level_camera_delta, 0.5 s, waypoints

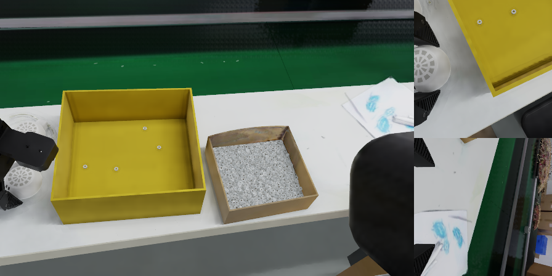R 549 580 452, -46 57 68, 83 0 56, 108. L -277 669 329, 4 99 13, -29 14 -95, 65. Camera 712, 10 82 57, 99 -12 0

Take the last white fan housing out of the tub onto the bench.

L499519499500499500485
